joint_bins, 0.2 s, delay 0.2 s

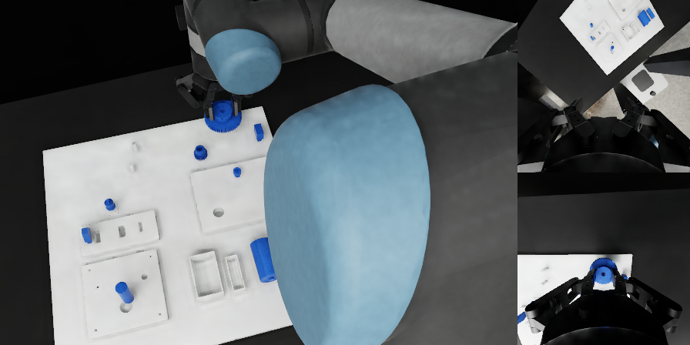R joints -178 -55 88 -123 -90 4, 670 -99 68, 0 0 -100, -5 -100 0, 31. L joints -205 -117 116 -88 -89 18, 326 249 324, 1 1 -100, -69 -73 -2, 85. Camera 149 6 757, 48 -16 -86, -30 -95 1

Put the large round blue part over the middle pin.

128 128 128 128 128 128 0 128 128 128 128 128 128 255
